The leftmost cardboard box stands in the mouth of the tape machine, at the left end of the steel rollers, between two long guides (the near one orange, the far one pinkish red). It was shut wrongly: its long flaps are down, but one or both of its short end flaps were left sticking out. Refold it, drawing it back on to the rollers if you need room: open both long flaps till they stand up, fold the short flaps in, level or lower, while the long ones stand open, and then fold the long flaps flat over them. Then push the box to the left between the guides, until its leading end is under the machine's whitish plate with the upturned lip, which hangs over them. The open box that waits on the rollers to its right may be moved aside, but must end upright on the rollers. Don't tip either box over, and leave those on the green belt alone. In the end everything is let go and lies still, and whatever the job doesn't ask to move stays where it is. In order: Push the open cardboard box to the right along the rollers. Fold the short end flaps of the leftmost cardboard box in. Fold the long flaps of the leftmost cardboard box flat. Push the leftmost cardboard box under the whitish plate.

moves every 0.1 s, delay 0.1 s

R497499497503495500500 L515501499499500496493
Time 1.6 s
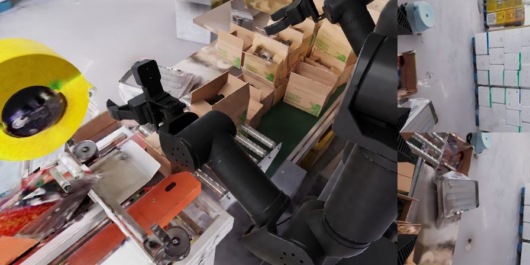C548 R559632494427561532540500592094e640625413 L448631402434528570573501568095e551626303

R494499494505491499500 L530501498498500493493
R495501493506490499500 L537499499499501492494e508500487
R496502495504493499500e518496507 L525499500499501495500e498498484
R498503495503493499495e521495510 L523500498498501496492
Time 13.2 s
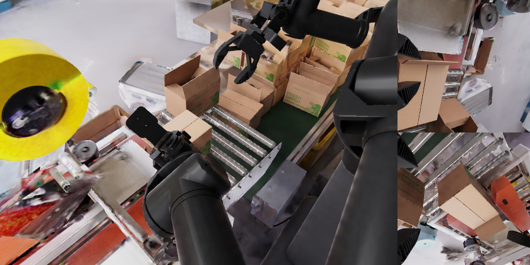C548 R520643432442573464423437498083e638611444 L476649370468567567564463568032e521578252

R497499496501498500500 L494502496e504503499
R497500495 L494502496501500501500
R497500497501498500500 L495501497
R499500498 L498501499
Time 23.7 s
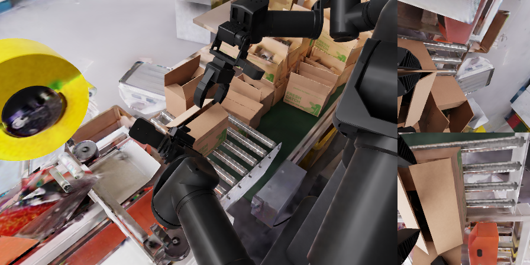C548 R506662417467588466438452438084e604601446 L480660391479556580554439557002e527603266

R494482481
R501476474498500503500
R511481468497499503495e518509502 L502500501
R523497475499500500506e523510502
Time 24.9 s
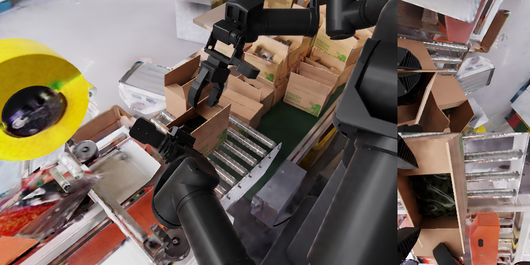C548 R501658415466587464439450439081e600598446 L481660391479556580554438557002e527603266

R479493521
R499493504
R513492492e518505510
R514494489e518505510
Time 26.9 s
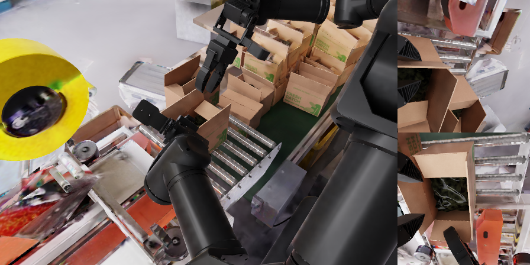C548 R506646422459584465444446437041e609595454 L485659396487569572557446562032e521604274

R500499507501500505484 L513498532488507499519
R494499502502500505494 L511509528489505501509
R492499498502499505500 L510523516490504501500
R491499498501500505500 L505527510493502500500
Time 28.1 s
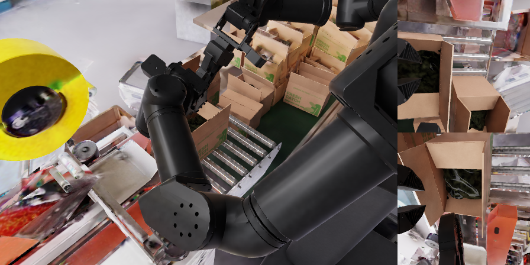C548 R499646423447578468453441434021e610597453 L490654404495589546566468568020e508603298

R497500500 L498490495498500501500
R497501500 L498492496
R497500499500500501500 L498493497499500501500
R498500499 L499493497498500501500e499500501
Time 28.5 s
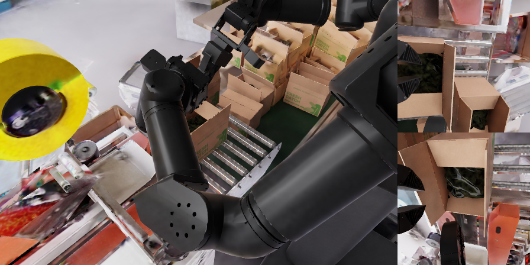C548 R498646423446578467453441435021e609596453 L490651401495590544566470569017e507602297

R499500499 L499493497
R499500499500500501500 L499493498499500501500
L498495498
L498497500
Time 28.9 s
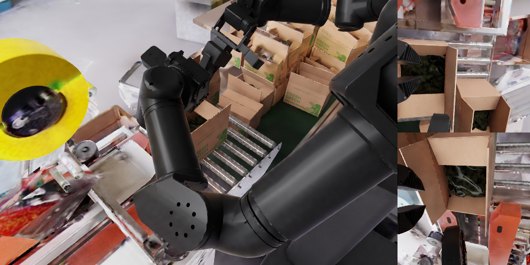C548 R497646422445577468454440434021e609597453 L491649400494590542567472569017e507602297

hold
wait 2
R490501502502500499500 L508499488
R480502505503501497500 L518499476
R477500504503501497500 L520499474500499500500
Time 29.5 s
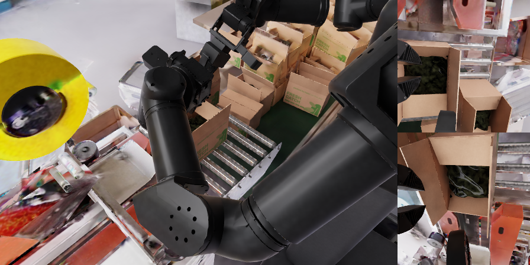C548 R495646423446578469453441434021e606596452 L493648397494591542567473569017e508601294

R477503508504501496500 L521502474
R477506510504501496500 L522505473
R478505509504501497500 L520507475e508490468
R489516505502501498500 L512519487e507496482
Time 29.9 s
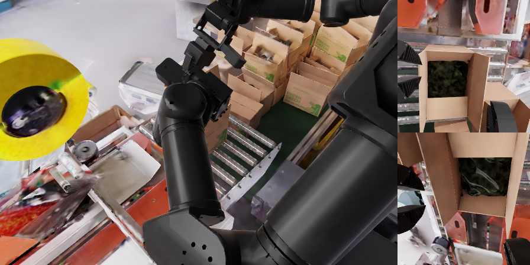C548 R485648425449582473450447432021e595591449 L501649386493591542566473570017e512601282

R498526501 L504531496
R503523501 L504526498
R513510489 L494510506
R521500479e525514509 L484501516
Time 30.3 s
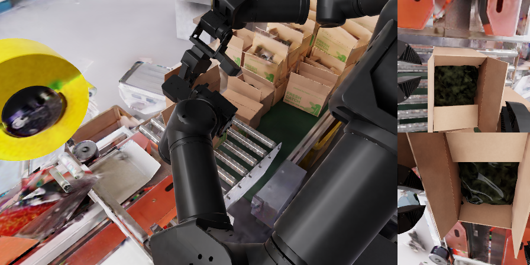C548 R484655426450583475449449431021e593591447 L503658384493591542566473570017e514601279

R528500474e530516509 L478498521
R518501484 L486499513
R518507488 L487504512
R522511491499500501500 L485511515
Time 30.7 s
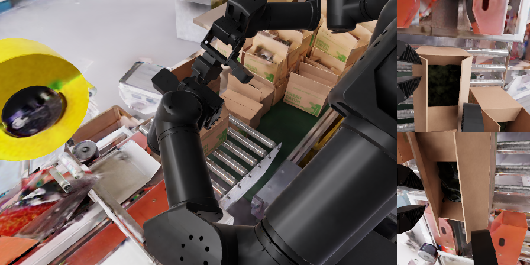C548 R492655418450583474449448431021e602596449 L496658390493591542566473570017e511602286

R522519492498499501500 L485514515
R514521494498499502500 L488514511
R507517498498499501500 L492512508
R505514498498499501500 L494510506
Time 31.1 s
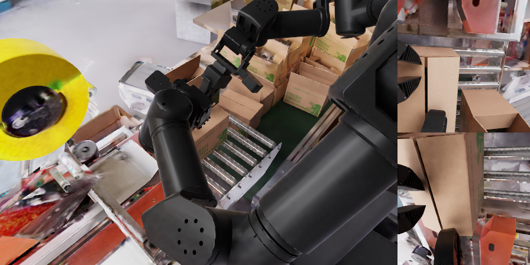C548 R499662416448581472451445432021e610600450 L491663395493591542566473570017e510603291

R514490509495499505500 L498486500
R528471516492498507500 L501463493
R518477515496499505500 L498470497
R504492503 L497489501
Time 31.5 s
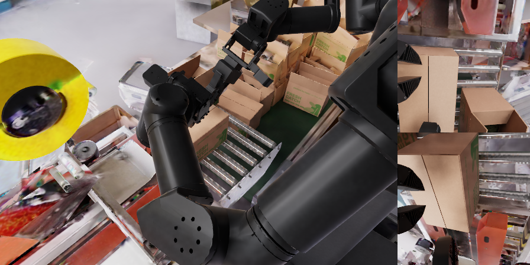C548 R506657419444575465456437436021e618600454 L491656394494591542566473570017e509602291

R500499497
hold
hold
R505501504495504498500 L509495489501500502510
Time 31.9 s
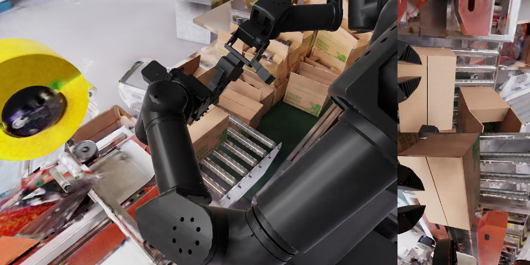C548 R506656420443574465457437436021e620599455 L490655394493591542566473570017e509601290

R510501509490508496500 L518491478501499503510
R511503513492508496500 L516493479500499503508
R510504513493508497508 L516491480500500503515
R512504512491510496508 L517487475500500503513
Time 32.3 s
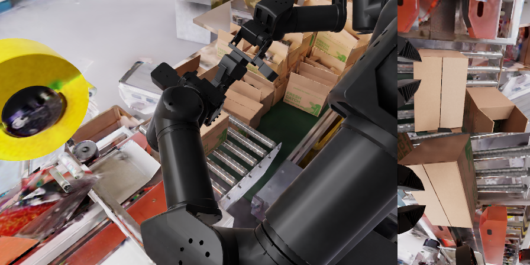C548 R509656422443572461449432447021e624600455 L496652388489590542567475570028e511600282

R510504510492508496506 L515489479500500503509
R510506510492507496508 L514488480500500503515
R511507512490509496507 L516484476501499503513
R510508512493508496505 L512486480501499503509
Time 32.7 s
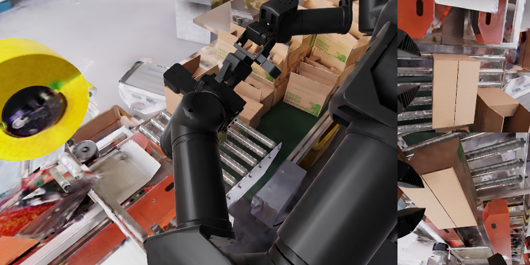C548 R513657425442570458440428463030e629601454 L502646378485589543567478571044e514595271

R509509510493508496508 L512485481500500503500
R509510510490510496507 L512481477500500504500
R509511510492508496505 L510483481500500503500
R508511508492508496508 L510482482500500503500
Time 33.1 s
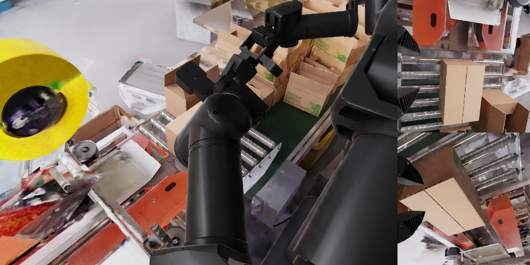C548 R517661429440568457433428480039e633603453 L507639370480588543568481571050e516585261

R507512509490510496506 L509477479501500503500
R508513508492508496505 L508481483501500503500
R507514508492508496508 L504493491
R506516508489511495507 L502499497
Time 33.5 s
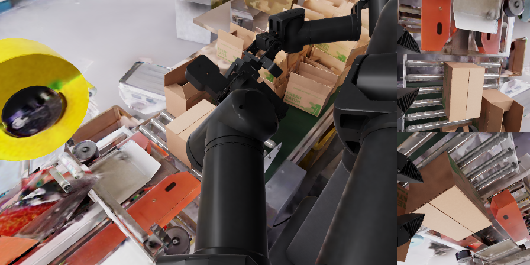C548 R520665431439565455428431497046e636604452 L510632363477587544568483571050e517574253

R506522506487512494511
R505522503487512495508
R503522503487512494511
R502522502487512494508
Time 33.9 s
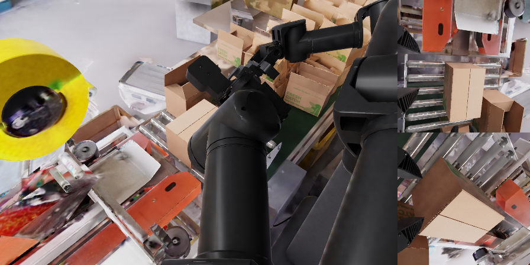C548 R522673433436562454425438522057e637607448 L510632363476587544568483571050e518575253

R499522500487512494511
R499522498487512494508 Le502507502
R496521496487512495505 Le502508502
R495520494487512495500
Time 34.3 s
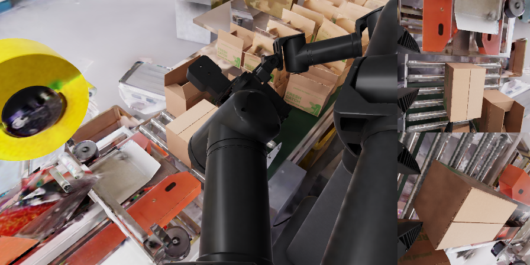C548 R521682433433558454426450546068e636612443 L510632363476587544568483571050e519576253

R491515491487512494500
R489511489487512494500
R486505485492507497500
R485502483
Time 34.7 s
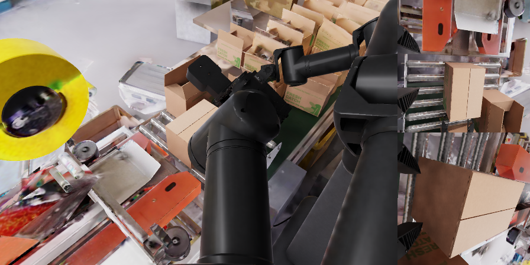C548 R517687429429555456432466565069e633616437 L510632363476587544568483571050e519576253

R483498483
R481497479500498501500
R480496477500497501500 Le501506502
R480496478 Le501507502
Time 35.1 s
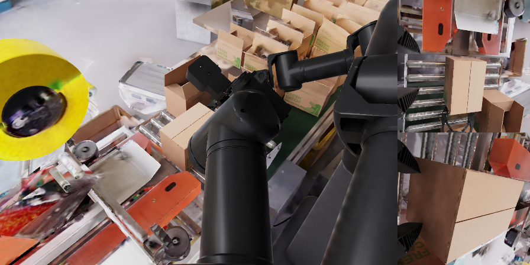C548 R510688422430555455432466566070e629617434 L510632363476587544568483571050e519577253

R482497480
R482497479501500499500
R482498479
R481496477501499499500
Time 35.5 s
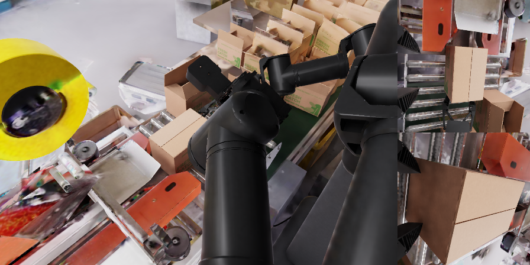C548 R503688415430557456432467565070e623618431 L510632363476587544568483571050e520578253

R482497478502500499500
R482496478
R481496477501500499500
R481497478
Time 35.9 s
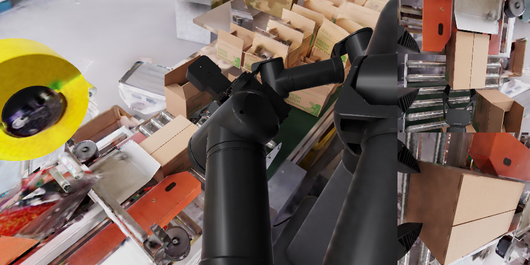C548 R497688407431559458432466565070e618619427 L510632363476587544568483571050e520578253

R481496478501500499500
R482497478502500499500e482496497
R482496478e481494498
R482496478502499499500 Le501505502
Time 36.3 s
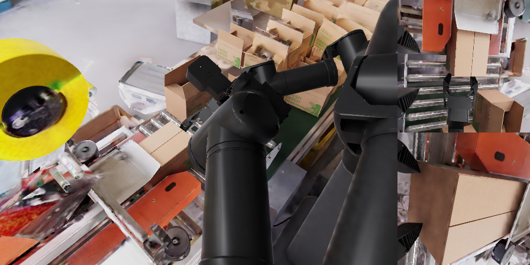C548 R490687400432562461432466565071e612618423 L510632363476587544568483571050e520578253

R483497479 Le501506502
R485496480501500500500
R488497485
R493497490e490494505
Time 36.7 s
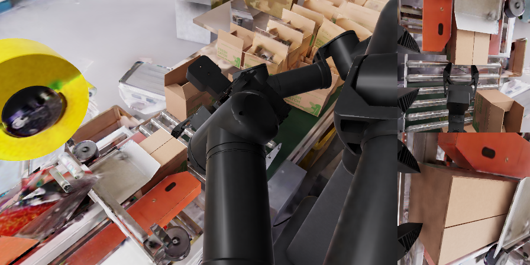C548 R484687393433564463432466565071e605617421 L510632363476587544568483571050e520579253

R494497492500499499500e490493508
R494499494
R494498492
R495498491
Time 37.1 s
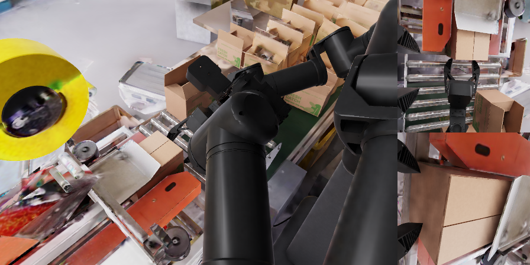C548 R481687391433565463432466565071e602615421 L510632363476587544568483571050e520579253

R495498491500500500500
R494497490e491494503
R494497490e490493505
R497498495
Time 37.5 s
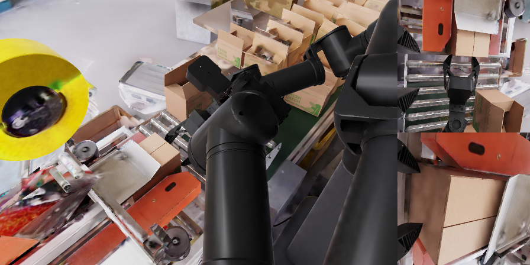C548 R479687388433565463432467566071e600614421 L510632363476587544568483571050e520579253

R499499497
R499499497
R499499497
R499498497
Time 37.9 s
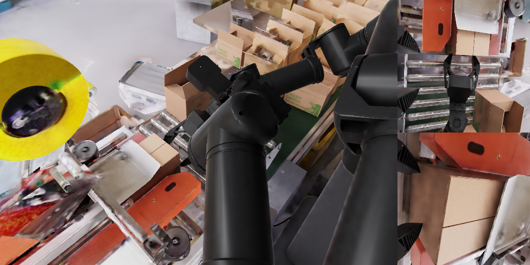C548 R479687388433565463432466565071e599613422 L510632363477587544568483571050e520579253

R499498497
R499498497
R499498497
R499498497
R499498497
R499498497
R499498497
R500499498
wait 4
R510493509500500500510
R519488519501500500510
R518492523501501499507
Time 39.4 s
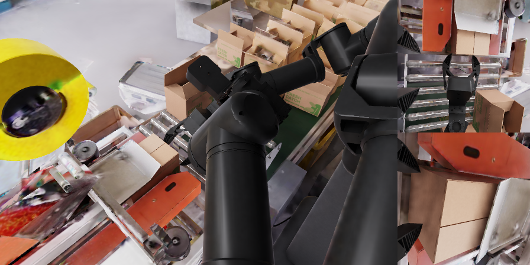C548 R481684388433564462431466564074e601614424 L510632363477587544568483571050e520579253

R515483521
R515470520
R512461519
R508459514
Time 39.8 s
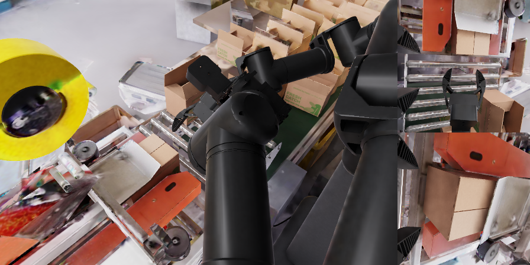C548 R488674395434565462431467564080e610614433 L510632363477587544568483571050e520579253

R503475508e505493514
R500492508e501495508
R501504507
R501504506
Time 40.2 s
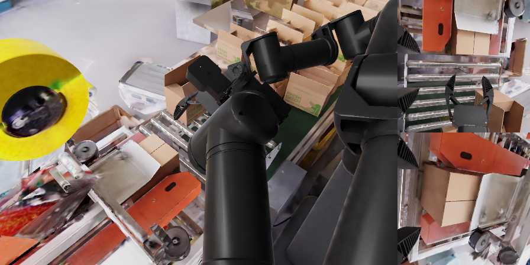C548 R489665397434564462431467564080e612612437 L510632363477587544568483571050e520579253

R501503507
R501503507
R500503507
R500504507
R501504507
R501503507
R501503506
R501503506
R501504507
R500504507
R500503505
R500502505
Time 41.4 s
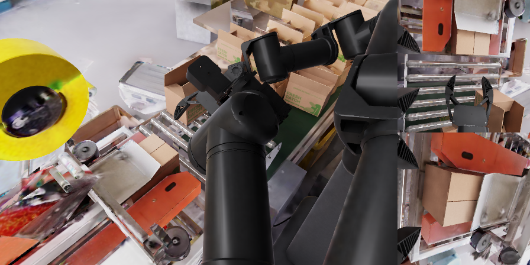C548 R489666397434565462431467564080e612612437 L510632363477587544568483571050e520579253

R500502504
R500502504
R500502504
R500502504
R500502504
R500502504
R500501503
R500500502
hold
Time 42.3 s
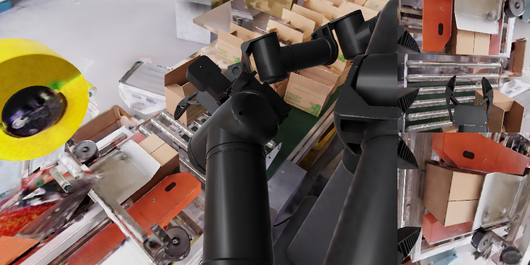C548 R489666398434565463431467564080e612612437 L510632363477587544568483571050e520579253

hold
hold
hold
hold
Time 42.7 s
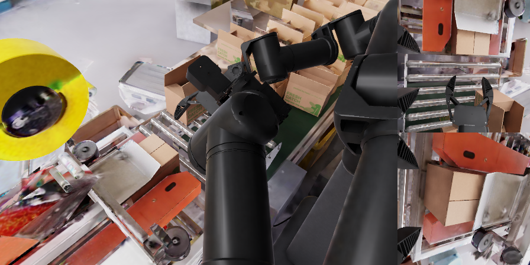C548 R489666398434565463431467565080e612612437 L510632363477587544568483571050e520579253

done
